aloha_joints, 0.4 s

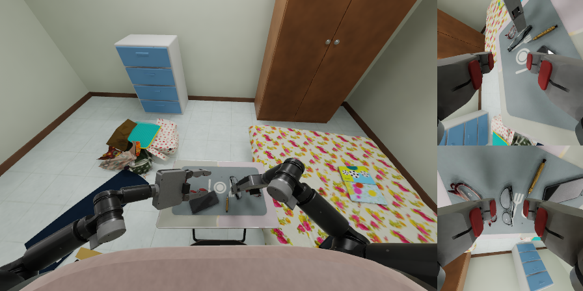R joints -82 106 -140 95 -5 -92 39, 419 -118 59, 24 26 -94, -18 96 22, 68. L joints -85 -74 147 -116 0 49 55, 430 62 136, 44 -65 -62, -70 18 -69, 81. Torso joints 14. Base. Camera 78 2 829, 65 -1 -76, -1 -100 0
[-1.482, -1.290, 2.573, -2.032, -0.006, 0.853, 0.953, 0.77, -1.430, 1.856, -2.441, 1.650, -0.095, -1.597, 0.685, 0.65, 0.014, 0.000, 0.000, 0.000]

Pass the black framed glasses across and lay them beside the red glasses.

[-1.482, -1.290, 2.573, -2.032, -0.006, 0.853, 0.953, 0.76, -1.394, 1.876, -2.470, 1.862, -0.092, -1.843, 0.701, 0.75, 0.014, 0.000, 0.000, 0.000]
